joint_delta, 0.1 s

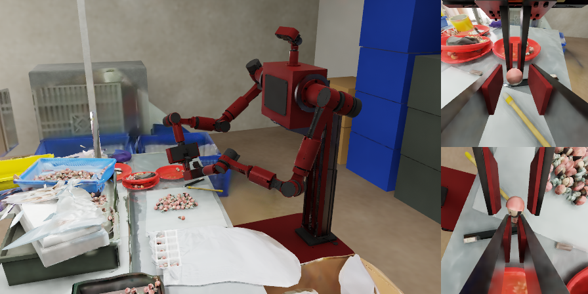R joints 147 -103 -87 -47 15 106 -91, 526 -61 72, -10 40 -91, 97 25 0, 7. L joints -110 -88 143 -89 -49 41 35, 518 -33 81, 23 -87 -43, -97 -25 0, 30. Camera 989 1676 868, -32 -88 -34, -94 34 0

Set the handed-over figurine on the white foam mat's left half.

R499500500499499502500493 L500500500500500500500476
